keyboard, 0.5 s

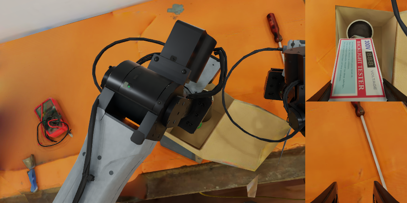R 209 605 253, 11 76 64, 98 1 -18, 39. L -28 468 153, 11 96 28, 82 7 -57, 50. Camera 713, -19 93 32, 98 20 0

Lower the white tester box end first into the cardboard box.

R> d34 f33 w23 i5 q5 l1 x1 L> d3 f5 s2 k1 e1 x21
